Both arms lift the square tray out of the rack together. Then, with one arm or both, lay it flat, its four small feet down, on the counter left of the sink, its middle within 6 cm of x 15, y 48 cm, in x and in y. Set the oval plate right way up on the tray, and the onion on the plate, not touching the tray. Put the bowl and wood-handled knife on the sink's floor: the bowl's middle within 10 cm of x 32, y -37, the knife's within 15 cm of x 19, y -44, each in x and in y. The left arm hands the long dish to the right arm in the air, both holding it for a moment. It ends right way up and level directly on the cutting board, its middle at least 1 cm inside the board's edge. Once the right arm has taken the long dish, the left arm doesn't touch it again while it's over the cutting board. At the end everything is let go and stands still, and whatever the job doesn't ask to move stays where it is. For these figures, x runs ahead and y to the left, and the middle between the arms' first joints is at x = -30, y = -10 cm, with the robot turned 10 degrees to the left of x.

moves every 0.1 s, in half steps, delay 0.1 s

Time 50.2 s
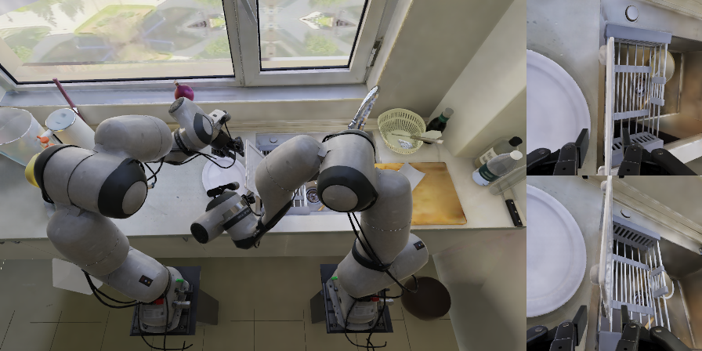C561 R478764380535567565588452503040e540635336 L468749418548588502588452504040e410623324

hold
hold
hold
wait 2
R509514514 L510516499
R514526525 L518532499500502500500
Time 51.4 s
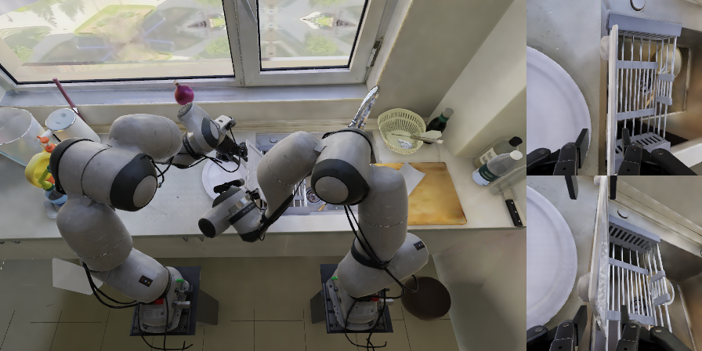C561 R484773390537565566587450501040e540639342 L473760417546589499589454504040e414627330

R508544526494500504500 L535542510506500498500
R499528512494500504500 L525524509506500498500
R496516504494498504500 L518512507506500496500
R494508500496498504460 L514502507506500496460
R494506498496498504460 L510498505506500496460
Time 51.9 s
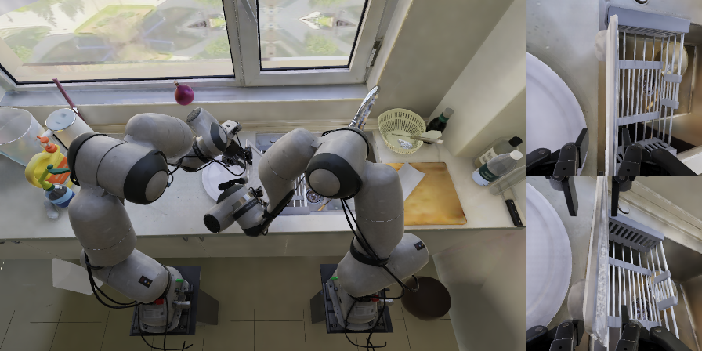C561 R485778394537565566587450501038e539643346 L476766418545589498589455504037e418630335

R494506498496498504463 L510498503506500496463
R496506496496498504472 L510500503506500496472
R498504498496500504481 L508500502506500498482
R502502500498500502489 L500504500504500500489
R502502498498500502489 L498504498502500500489
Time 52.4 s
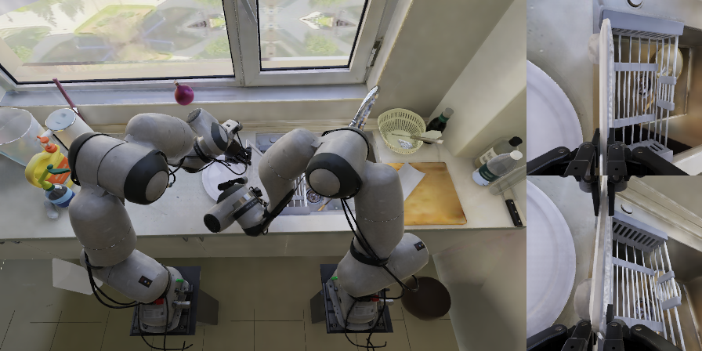C561 R484778394536566565587451501011e539643346 L477765419547588500588453503011e418630335

R502502498498500502489 L498504498502500500489
L498504496
R502502496 L498504496
R502502496 L498504494
R502502496 L498504494
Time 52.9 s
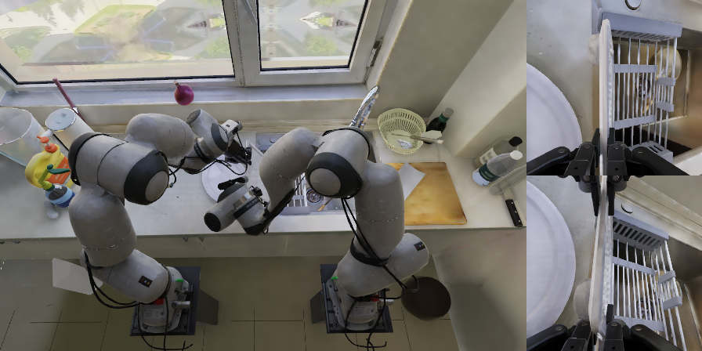C561 R484778394536567565588452501011e540642346 L477765419547588501588453502011e418630335

R502484496 L498486494
R502468496 L498470494
R502432496 L498434494
R502398496 L498400494
R502362498 L498364494
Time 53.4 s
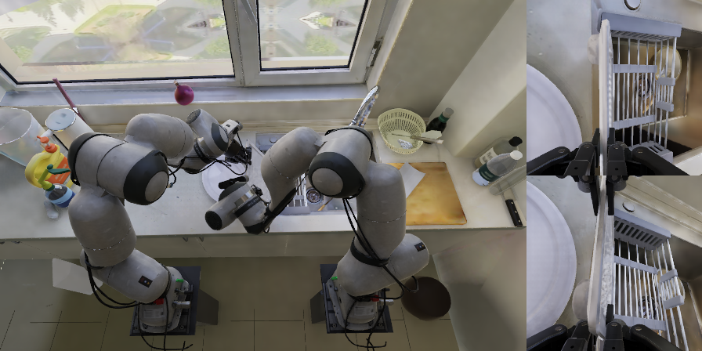C561 R484776394534570563589455502011e542639344 L478764419547588501588453501011e417629333

R504336500504498494490 L496336494
R504330498506496492490e543410373 L493328490
R506332496506494492490e540418365 L493330488
R506358494506494492490 L493358484494498500490
R506384492506494492490 L493382484494498500490
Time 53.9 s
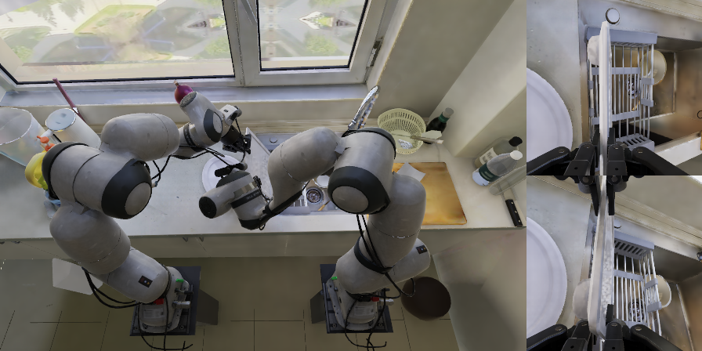C561 R484754394535570563589455501011e548629332 L478741420547588503588453500011e412623324

R506420494506496492490 L493418486494498500490
R506446496504496494490 L495444488494498500490
R506462498502498494490 L493462490492498502490
R504470498502498494490 L493468490492498502490
R504470500502498494490 L494468492494498502490
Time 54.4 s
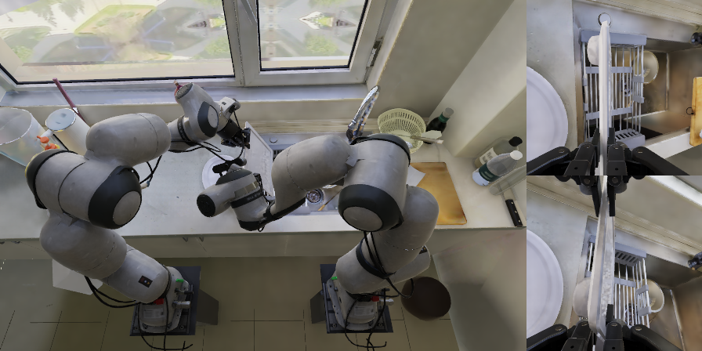C561 R484747394534569564589455502011e550625323 L478735419547588503588453500011e409621319

R506470500502498492490 L494468492494498502490
R506470502502498494490 L494468492494498500490
R508476502502500494490 L496472494
R508486502 L498482494
R510496501 L500492494
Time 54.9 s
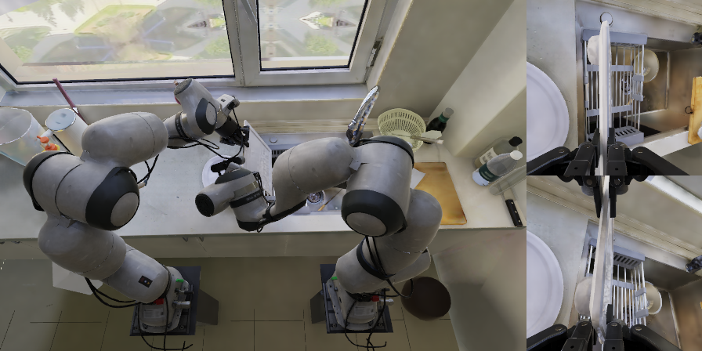C561 R483743393534568565588453503011e551624321 L477731419547588501588453502011e408621318

R510504501 L500500494
R508508502 L500504496
R508510504 L500504496
R506510504 L500504496
R506508504 L500504496
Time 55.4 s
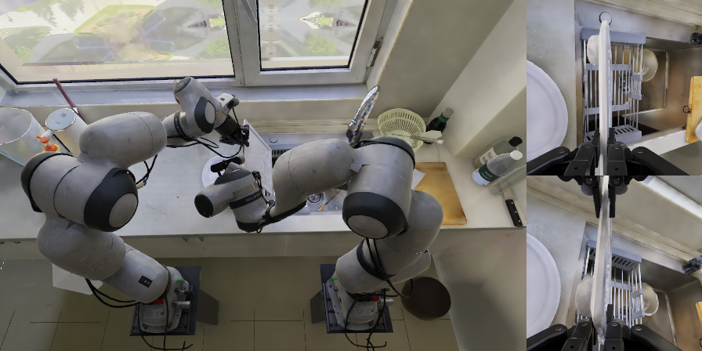C561 R484742393535567566588452503011e551624320 L477730419547588501588453503011e408621317

R504508504 L498504498
R504508504 L498504498
R502508504 L498504498
R502508504 L498504498
R500506504
R498504502
R496500502
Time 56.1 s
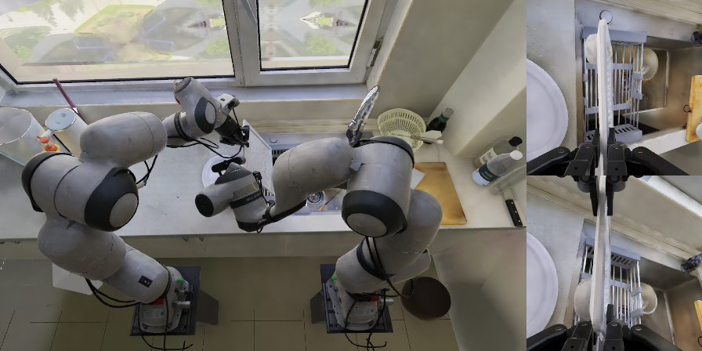C561 R485743393536567565587452502011e551624321 L477731418547588500588453503011e408621317

R496500502
R496498500
R496498500
R496498500
R496498500
R496498500
R496498500
R496496498502500500529
R496496498502500500529
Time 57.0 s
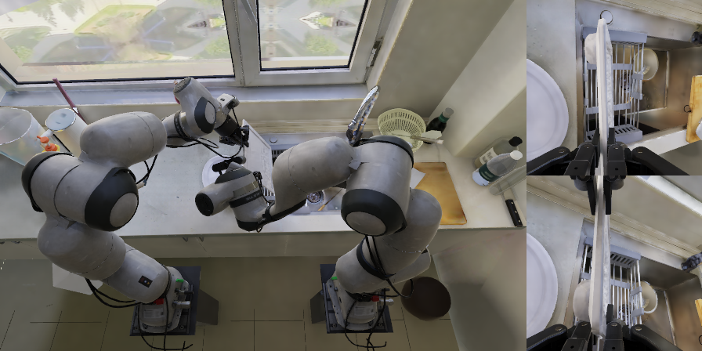C561 R485744394536568564588452502011e551624322 L477731418547588500588453503011e408621317

R496496498502498500529
R490498495500496500520 L500496504
R479484475500496500511 L503490510
R472466460 L505490510
R466446440 L505490510
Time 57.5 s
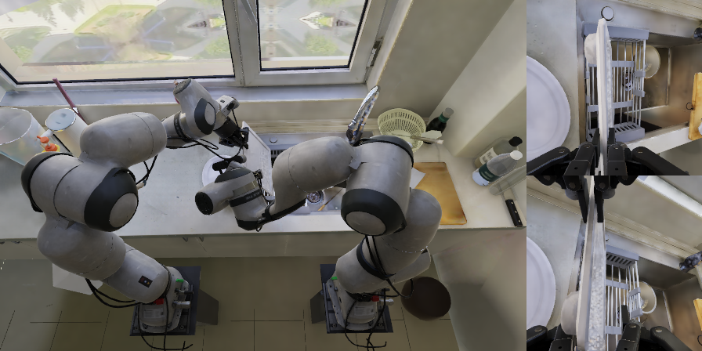C561 R484742394536567565588452501041e551624320 L477732417547589499589454502011e408621317

R468430426498498500500 L504494508
R496428434494500504500 L481496513502498496490
R525434450492504508500 L457498517502498492490
R556446471491506513500 L405500526501498484490
R577460483489506517500 L362500530501498476490
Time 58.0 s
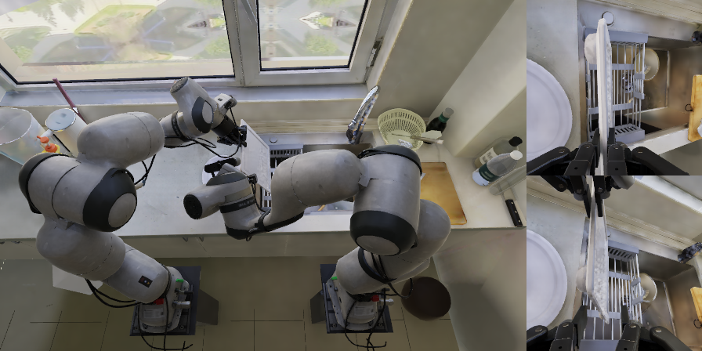C561 R482733384536572560590457498040e554621309 L472731420548588501588452502011e406621317

R590468493489506517500 L330498532498500470490
R596470496491508519500 L317496531500500466490
R594470496491508519500 L321494531500498464490
R590472493491506521500 L329496530502498464490
R585472489489506521500 L335502530502492466490
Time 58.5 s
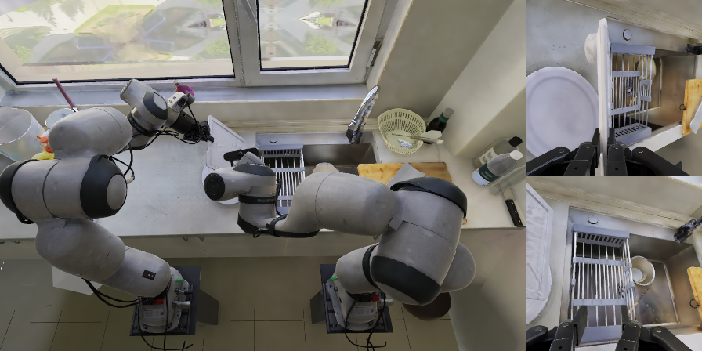C561 R497728384532580550594467493040e562619290 L435730425563578502578437502011e399621319

R583474487489506521500 L338508532502486468490
R581476485489506521500 L335516526502474472490
R579478485489506523500 L333520520502464474490
R577478485489506523500 L332526504503450478490
R577480487489506523500 L333528490503440480490
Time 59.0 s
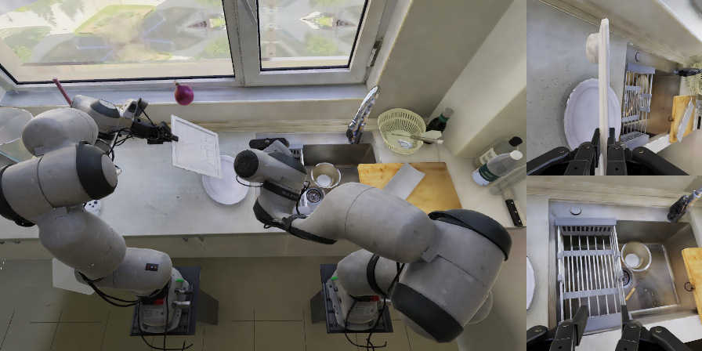C561 R512723384527588540596477486040e572621277 L400732428571568517567427513011e392622322

R575480488489506523500 L340532471503430482490
R573482486489506523500 L343536461503422486490
R565484486491504521500 L349536453503418490490
R557486485493504518500 L355530448504418492490
R535492482495500512500 L375530451504426492490
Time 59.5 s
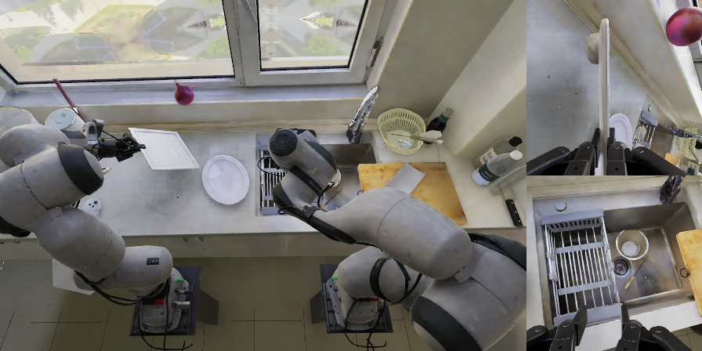C561 R526719385518593533597488480040e580623269 L366740422558565549550424541011e387622319

R517498481496498508500 L391534458506436492490
R505502482498496504500 L432548472506456494490
R501504482 L461562484504472496490
R499504484 L484568495502486496490
R499504486 L492570502500492498490
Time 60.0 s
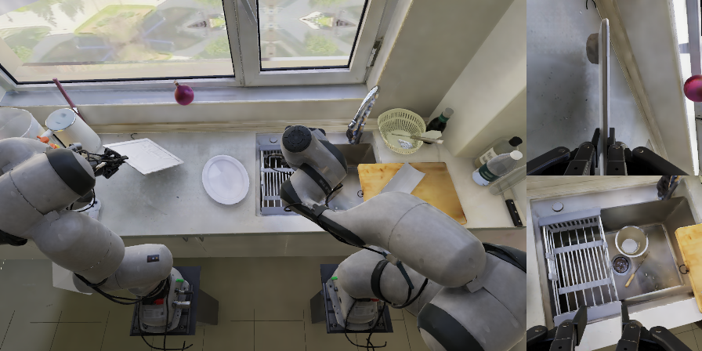C561 R528718384516594532597491479040e582625266 L352748416544562565535421551011e384622317

R501502490 L492562504
R502500494 L494550508
L495530512
L495514514
L495506514
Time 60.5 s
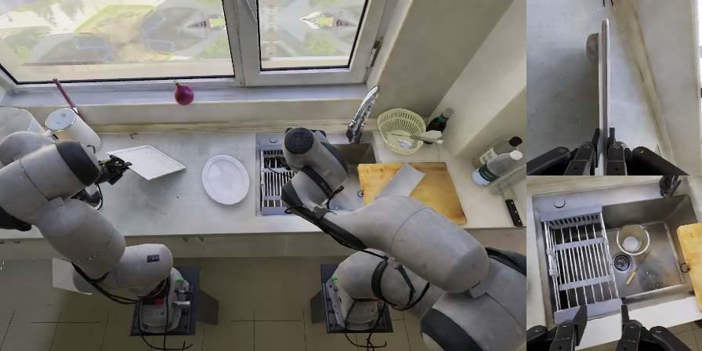C561 R528719382515594532598491481040e583625265 L352756415543563565534422552011e383624324

L495506510
L490520503502498498514
L486534493
L481548483502500498507
L476566471
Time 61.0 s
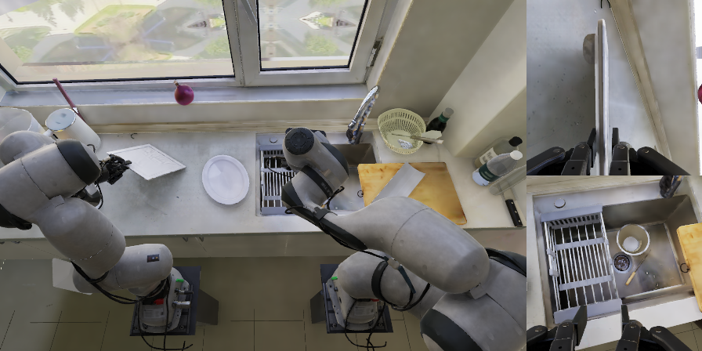C561 R528719382515594532598491481040e583626264 L351756415543561566534421551021e383624325

L474580467
L474588467
L478592469496500500506
L482592473496500500506
L484594475494500500507
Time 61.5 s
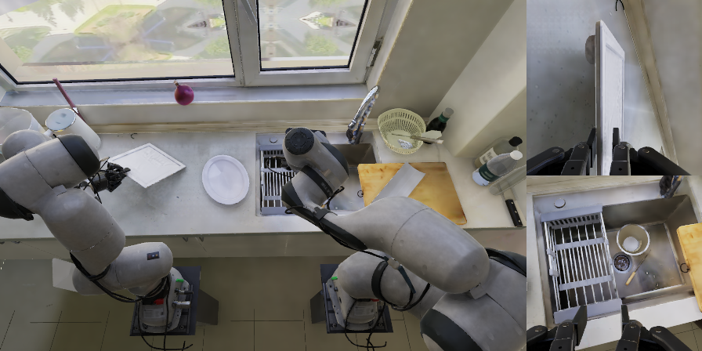C561 R528719382515594532598491481040e583626264 L347766410543560568534420550025e379629332

L489594477
L491596479494502498506
L493596480
L495592482496502498505
L495588484
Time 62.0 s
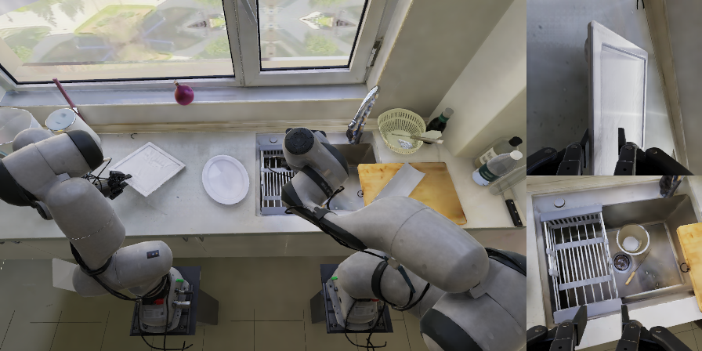C561 R528719382515594531598491481040e583625265 L345778408543561567534421550031e375635341

L499570486
L501552488
L503538488
L505530488
L505526488
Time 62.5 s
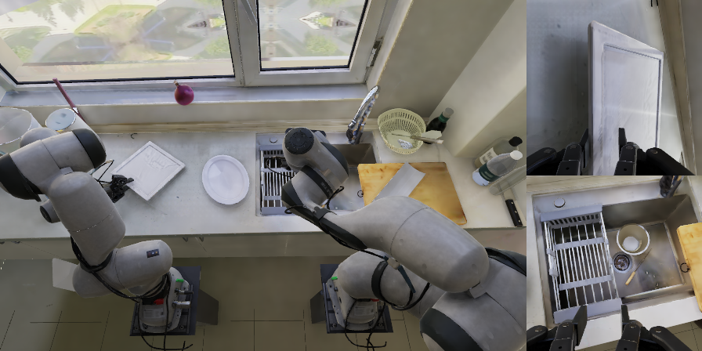C561 R528719382515594531598491481040e583625265 L344783408543561567535421550032e373639345

L507526486
L505524486
L503520490
L502512494
hold
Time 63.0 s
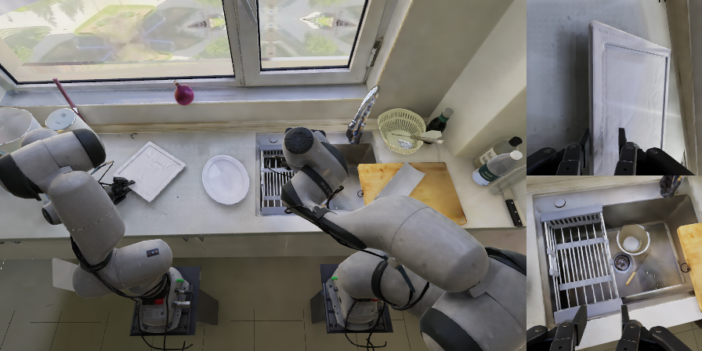C561 R528719382515594531598491481040e583625265 L345787406543562566534421552032e372640346

hold
L500494502
L500494502
L500496502
L502496500
L502496500
L502496500
L502496500
L502496500
L493494486
L482494471
L476480459
L471468448
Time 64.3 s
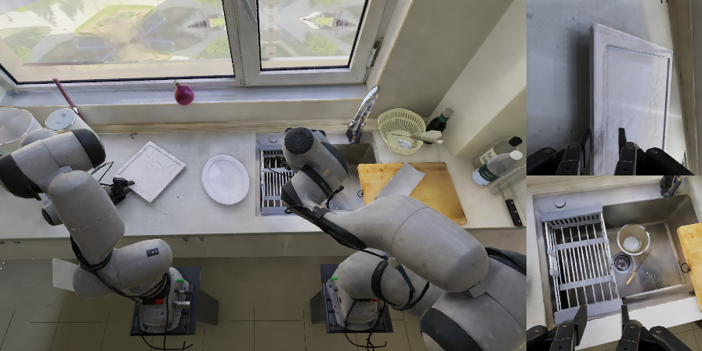C561 R528719382514594531598491481040e583625265 L343786406543561567533421551032e371640345

L479442447
L491418450
L522418459496504498500
L546426463494506496500
L590458467492512496500
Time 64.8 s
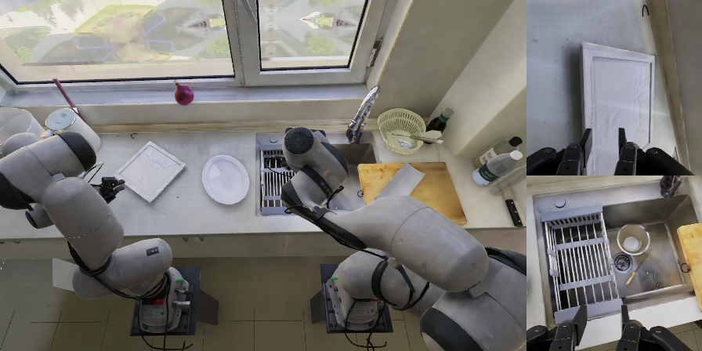C561 R528719382514594531598491481040e583625265 L340772401544558568535419547032e373633337

L624488467490518499500
L656510467490522499500
L674522468490526501500
L680524467492530502500
L677522470494528504500
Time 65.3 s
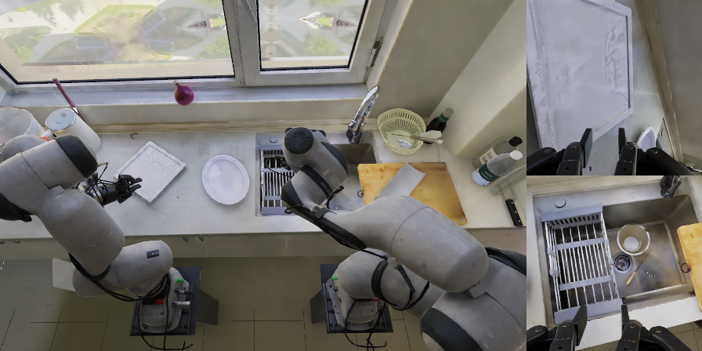C561 R528719382514594531598491481040e583625265 L368769399556556561538417542032e380627329

L673522472494526506500
L669522474496526506500
L667522474496526506496
L663522472496526506500
L641522474496524506500
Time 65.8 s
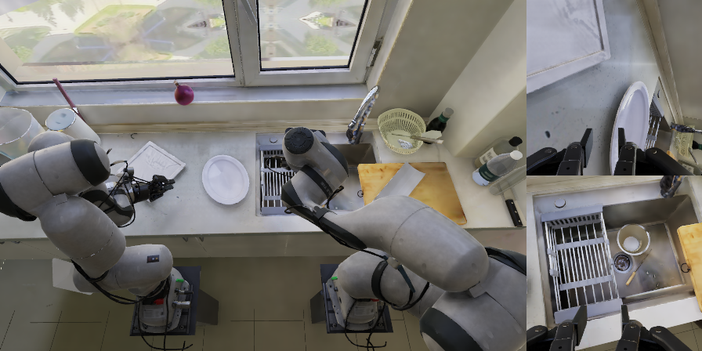C561 R528719382514594531598491481040e583625265 L403770398567555550543416534028e388625328

L623522475496522506500
L587522477496516508500
L559522480496510508500
L529520480496506508500
L509520481496502508500
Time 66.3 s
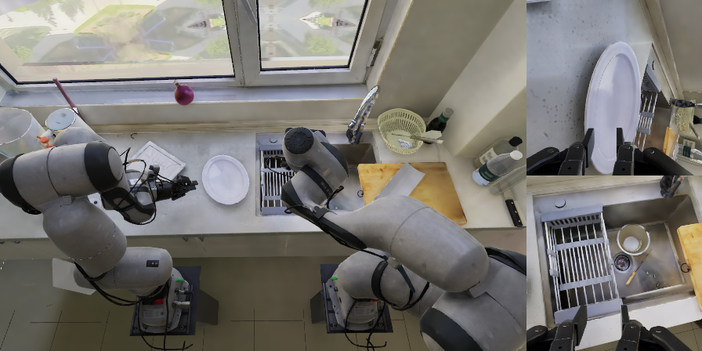C561 R528719382514594531598491481040e583625265 L422771397572554543546416528028e394624329

L497520482496500508500
L493520482494500508500
L493518484494500508500
L493518484494500506500
L497514486496500504500
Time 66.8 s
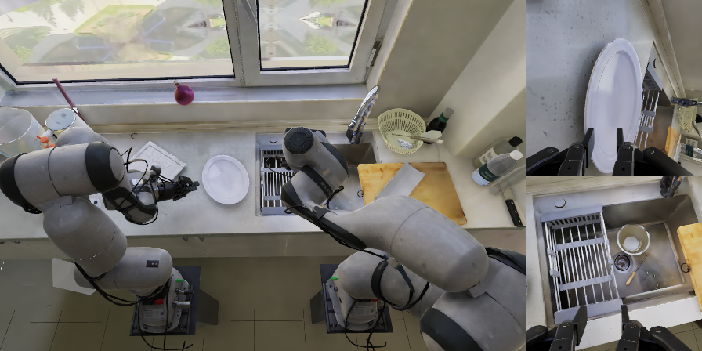C561 R528719382514594531598491481040e583625265 L422772396571556543548417529028e394624329

L499510490
L500506494
hold
hold
hold
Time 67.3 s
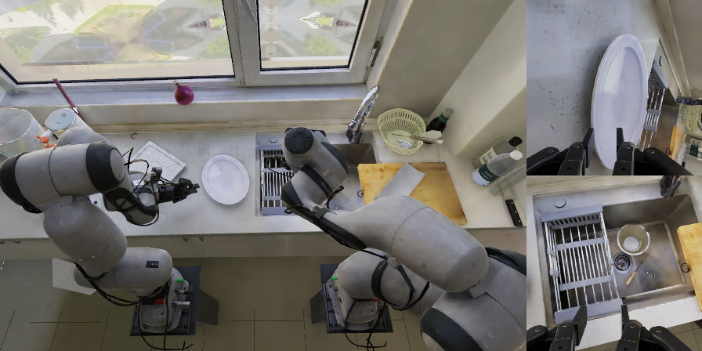C561 R528719382514594531598491481040e583625265 L422773395571557542549418530028e395625330

hold
L502516504
L506532506
L512556507
L519576509
L519576513
L519570517
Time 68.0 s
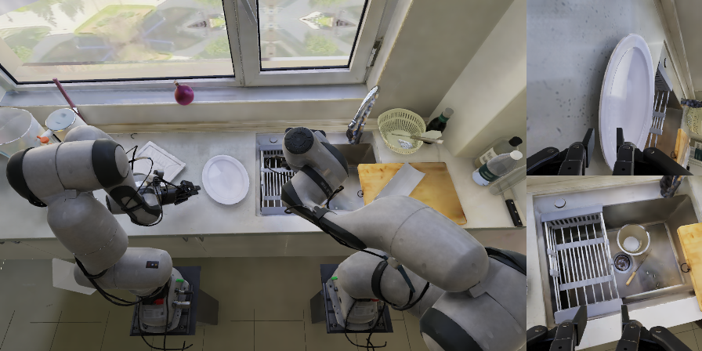C561 R528719382514594531598491481040e583625265 L423780394569558543550419530028e395627335

L513550517
L511532515
L509516514
L509508514
L509504512
